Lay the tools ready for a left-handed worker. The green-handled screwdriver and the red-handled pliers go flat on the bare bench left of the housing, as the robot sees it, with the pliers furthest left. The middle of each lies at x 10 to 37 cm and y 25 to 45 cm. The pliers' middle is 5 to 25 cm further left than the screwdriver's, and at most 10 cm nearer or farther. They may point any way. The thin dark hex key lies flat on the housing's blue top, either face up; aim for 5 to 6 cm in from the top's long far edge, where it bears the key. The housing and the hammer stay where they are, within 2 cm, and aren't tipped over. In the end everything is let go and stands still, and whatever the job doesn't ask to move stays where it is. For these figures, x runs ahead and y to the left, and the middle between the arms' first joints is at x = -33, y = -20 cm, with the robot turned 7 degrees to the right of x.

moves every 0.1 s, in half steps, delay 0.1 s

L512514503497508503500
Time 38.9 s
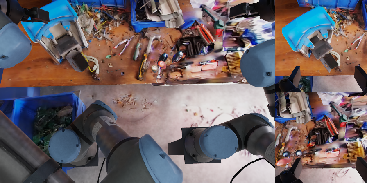C572 R582628354497588547600502503088 L414628351498588547600501502087

L525526507493516506500
L550552511484532511487
L562568514481540514487
L582590518475554518478
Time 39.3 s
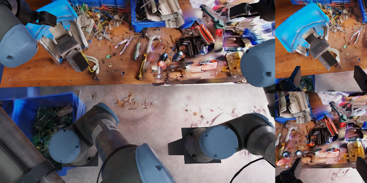C572 R582628354497588547600502503088 L418632351500590544600504493086

L589600521472560519489
L597606522469564521479
L597606522469564521488
L595608521471564522477
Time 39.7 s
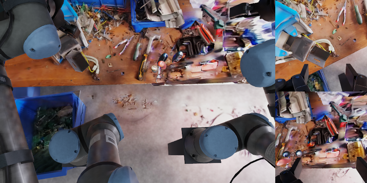C572 R582628354497588547600502503088 L436652355501597525587511453058

L593610522469564521488
L583616519469566521478
L577620518468568523488
L565626515471568522478
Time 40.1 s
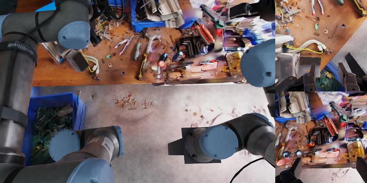C572 R582628354497588547600502503088 L453672359494600507559509420034

L560632513471564522488
L548636510481540514490
L540640508491516505500
L526644505
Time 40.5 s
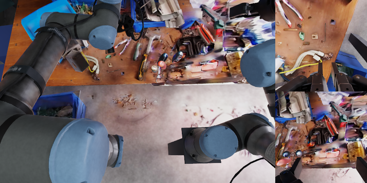C572 R582628354497588547600502503088 L463695361483598495529500404017

L521644502
L509630499
L503614499
L497584497
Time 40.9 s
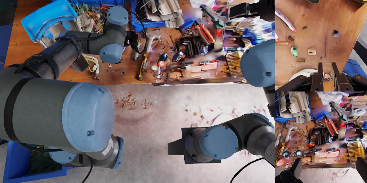C572 R582628354497588547600502503088 L466720362484599495529500404017

L496562498
L498530499
L500514500
hold
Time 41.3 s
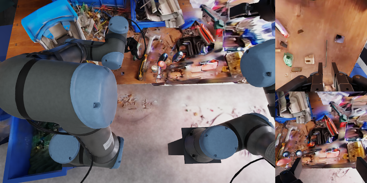C572 R582628354497588547600502503088 L466730362484599495529500404017

hold
L496514498
L493528497
L490544493
L490550493
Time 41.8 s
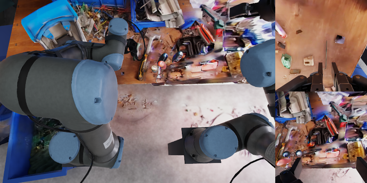C572 R582628354497588547600502503088 L465733361484599495529500404017

L492546494500502500500
L493536497
L492528499
L492526499
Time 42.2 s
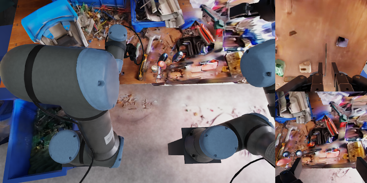C572 R582628354497588547600502503088 L464740360484599495528500404017

L494520499
L496512498
L497506501
hold
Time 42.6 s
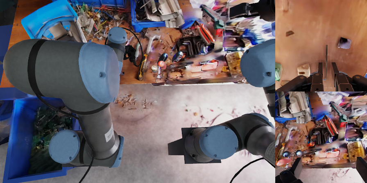C572 R582628354497588547600502503088 L463744360484599495528500404017

hold
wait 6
L500502500
L500504500
L500504500
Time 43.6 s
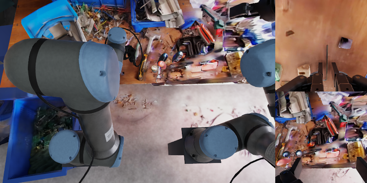C572 R582628354497588547600502503088 L463744360484599495528500404017

hold
hold
hold
hold
L501502498
hold
hold
hold
hold
hold
L500502500
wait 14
L500500500500500500492
L500500500500500500492
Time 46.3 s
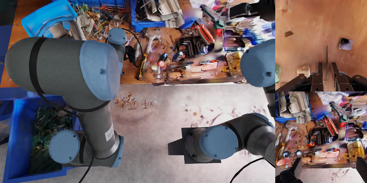C572 R582628354497588547600502503088 L463745360484599495528500404016

L500500500500500500493
hold
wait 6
L500500500500500500496
hold
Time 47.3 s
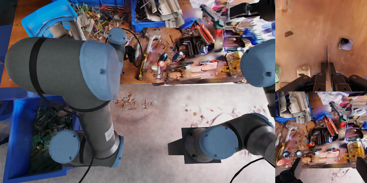C572 R582628354497588547600502503088 L463745360484599495528500404008

hold
hold
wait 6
L500500500500500500490
hold
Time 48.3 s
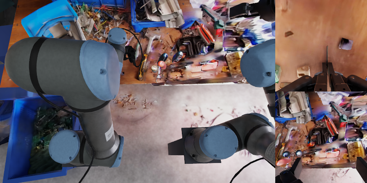C572 R582628354497588547600502503088 L463745360484599495528500404004

hold
hold
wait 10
L500486500
L500474500
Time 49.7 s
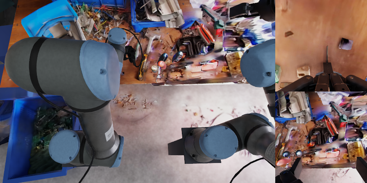C572 R582628354497588547600502503088 L463745360484599495528500404001

L498444504
L497428507
L496426509
L497442507
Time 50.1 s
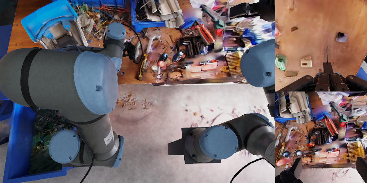C572 R582628354497588547600502503088 L463736360484599495528500404001

L498468504
L499484502
hold
hold
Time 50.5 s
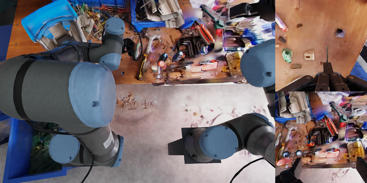C572 R582628354497588547600502503088 L462731361484599495528500404001

L498480506
L494464508500498500499
L489432515500494500499
L486412518500492500499
L481382524500490500499
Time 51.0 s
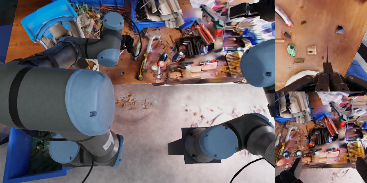C572 R582628354497588547600502503088 L461725362484599495529500404001

L480370526500490500499
L477360529502490501499
L477360527502490501499
L469362532502490501499
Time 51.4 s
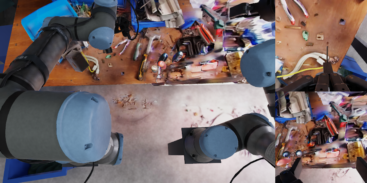C572 R582628354497588547600502503088 L457700367484598494536500407001

L463366534500488500499
L441380542500486500499
L426390546500486500499
L402416556500486500499
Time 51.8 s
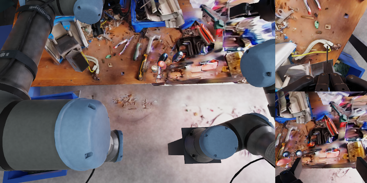C572 R582628354497588547600502503088 L451679372484598493542500409001

L391438560500486500499
L377470563500486500499
L374486561500488500499
L372502560500488500499
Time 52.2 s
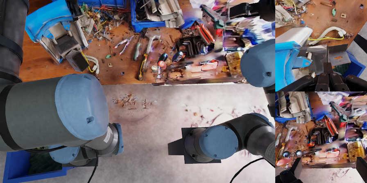C572 R582628354497588547600502503088 L429666384485598491551500414001

L371504562500488500499
L382510556500488500499
L391512551500490500499
L418528539500492500499
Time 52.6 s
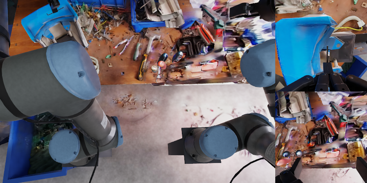C572 R582628354497588547600502503088 L407667394486599490557500418001

L436538531
L461550520
L468554514
L483544508
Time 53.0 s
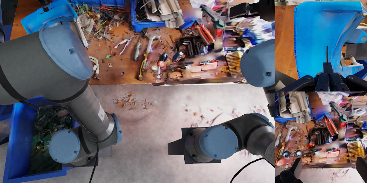C572 R582628354497588547600502503088 L396674399486599490559500419001

L491530505
L497516501
L500516500
L500510500
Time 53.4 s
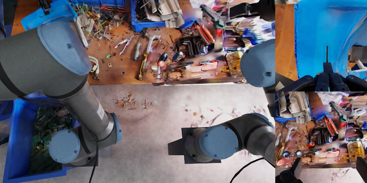C572 R582628354497588547600502503088 L394679400486599490559500419001

L500508500
hold
hold
hold
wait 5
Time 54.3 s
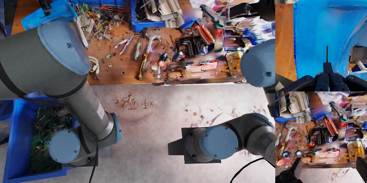C572 R582628354497588547600502503088 L394680400486599490559500419001

L500500500500500500515
L500498500500500500515
L500498500500500500514
hold
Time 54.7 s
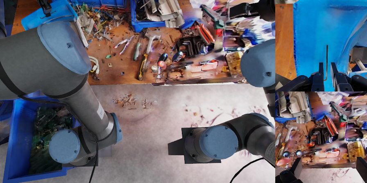C572 R582628354497588547600502503088 L394680400486599490559500419015

hold
hold
L502482501
L504464502
L514444488
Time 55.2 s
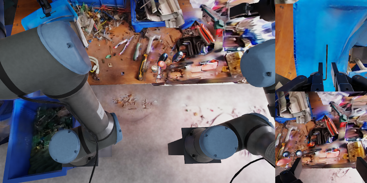C572 R582628354497588547600502503088 L394679400486598490559500419016

L524436475
L545438465
L560444463503496499500
L590468473504490495510
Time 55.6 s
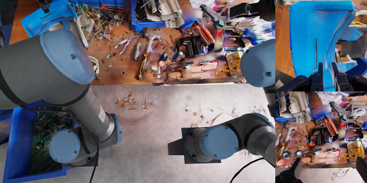C572 R582628354497588547600502503088 L400668396486598490559500419016

L607488483508486492510
L631504493508484491520
L640504493510482491510
L648512496509480489520
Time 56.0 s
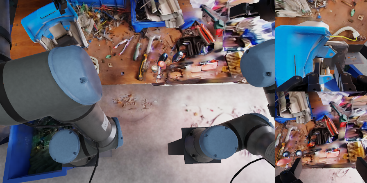C572 R582628354497588547600502503088 L419666393491599493566500425032

L645520497511480490510
L638542503509482489520
L631558504510482491510
L613584510505490493508
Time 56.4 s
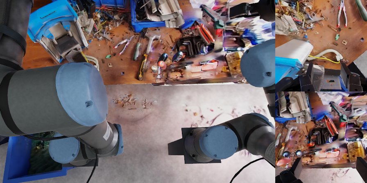C572 R582628354497588547600502503088 L442669393497600498574500432048

L602600511
L581618515
L569626517
L557634518
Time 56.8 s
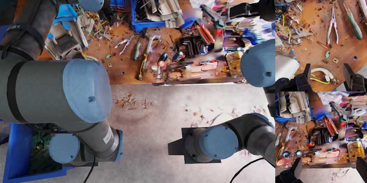C572 R582628354497588547600502503088 L462689395500600500576500435056

L557632518
L549618517
L544604515
L530576511
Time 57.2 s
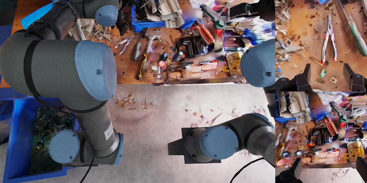C572 R582628354497588547600502503088 L471709398500600500576500435056

L524558506
L512528503
L507514499
hold
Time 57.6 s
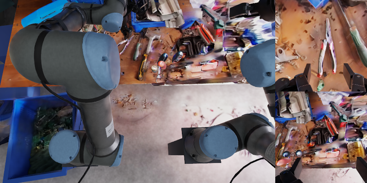C572 R582628354497588547600502503088 L475721400500600500576500435056

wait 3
L504518502
L506538502
L509572504
L512592503
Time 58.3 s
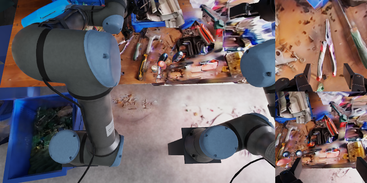C572 R582628354497588547600502503088 L476725400500600500576500435056

L508594501
L504580500
L500558500
L500546500
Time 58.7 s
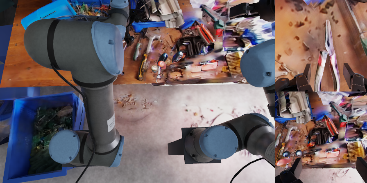C572 R582628354497588547600502503088 L477740401500600500576500435056

L500524500500500500460
L500512500500500500460
L500502500500500500460
L500502500500500500460
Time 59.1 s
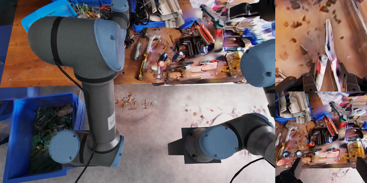C572 R582628354497588547600502503088 L477744401500600500576500435040

L501502498500500500460
L501502498500500500460
L499484497
L499464497
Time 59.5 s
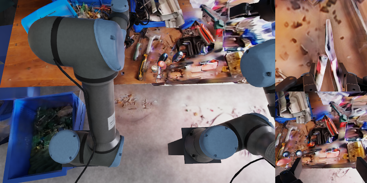C572 R582628354497588547600502503088 L477744401500600500576500436040

L496428494
L492404492
L481380474
L470372459
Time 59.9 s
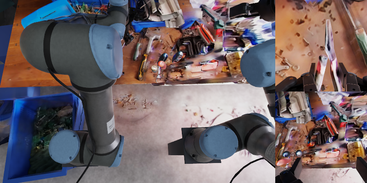C572 R582628354497588547600502503088 L477732399500600500576500436040

L461366444
L459368443
L459370443
L460370441
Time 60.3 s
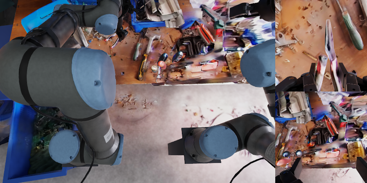C572 R582628354497588547600502503088 L470709390500600500576500436040

L455372442
L449374441
L433380447
L421386451
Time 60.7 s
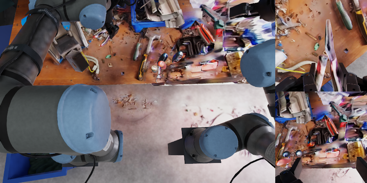C572 R582628354497588547600502503088 L462686379500600500576500435040

L399404456500488500490
L387416460500478500490
L370440468500466500490
L364452476502462501490
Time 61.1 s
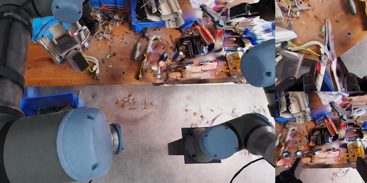C572 R582628354497588547600502503088 L447671372500600499580499440040

L357474484502460501490
L354484490502462501490
L352494491500462500490
L353496493500464500490
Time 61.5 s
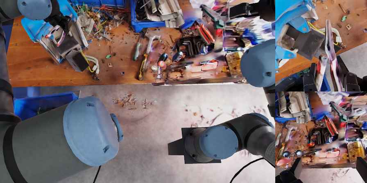C572 R582628354497588547600502503088 L418665368500600500593500464040

L353498493500464500490
L352498495500464500490
L352498495500464500490
L352500495500464500490
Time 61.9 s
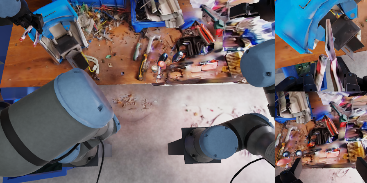C572 R582628354497588547600502503088 L395665367500600500599500483040

L355502494500464500490
L353502493500462500490
L356514497500460500490
L356528497500458500490
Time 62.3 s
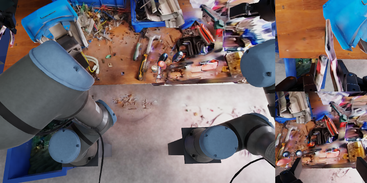C572 R582628354497588547600502503088 L365665366500600500600500509040

L368556502500464500490
L377574503499470502490
L401602507500484500490
L415614509500492500490
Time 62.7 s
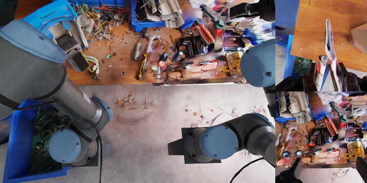C572 R582628354497588547600502503088 L342676366500600500595500530040

L442632512
L457638514
L470644513
L472644514
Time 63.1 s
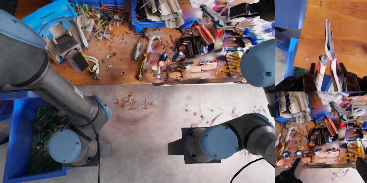C572 R582628354497588547600502503088 L331699369500600500595500532040

L475644513
L477644514
L483632508
L489620504
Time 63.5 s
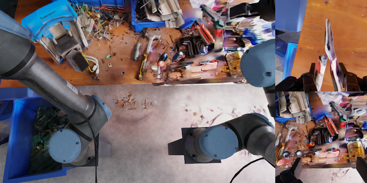C572 R582628354497588547600502503088 L327725371500600500595500532040

L496588500
L498568499
L500544500
L501536498
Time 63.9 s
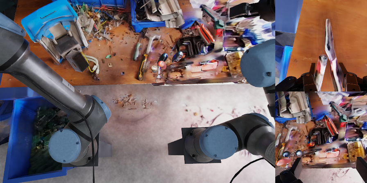C572 R582628354497588547600502503088 L326739372500600500595500532040

L500518500
L501508498
hold
hold
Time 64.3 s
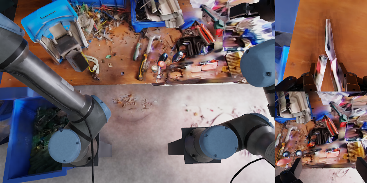C572 R582628354497588547600502503088 L326744372500600500595500532040

L498500499500500500514
L498500499500500500514
L498500499500500500514
L500500500500500500508
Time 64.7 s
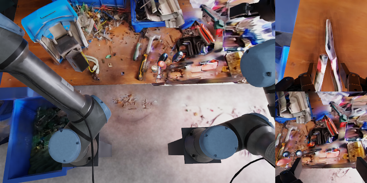C572 R582628354497588547600502503088 L326744372500600500595500532050

hold
hold
L500482500
L500464500
L500424500
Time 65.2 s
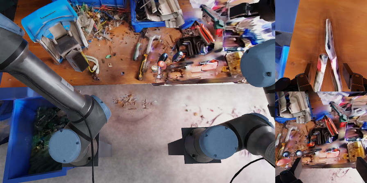C572 R582628354497588547600502503088 L326743371501600500595499532054

L501400498
L505372493
L509360489
L511350485
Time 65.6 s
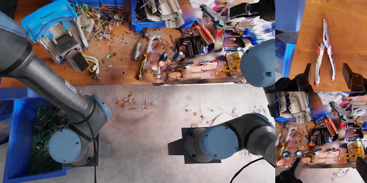C572 R582628354497588547600502503088 L327725371501600500595499532054

L511348485
L517352486
L521352487
L540358489
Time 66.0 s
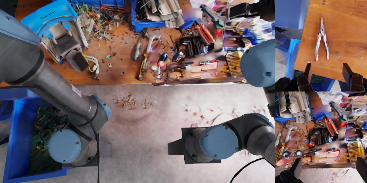C572 R582628354497588547600502503088 L330699368501600500595499532054

L554362491
L587384494499506502500
L604398497501512503500
L627430503499516502500
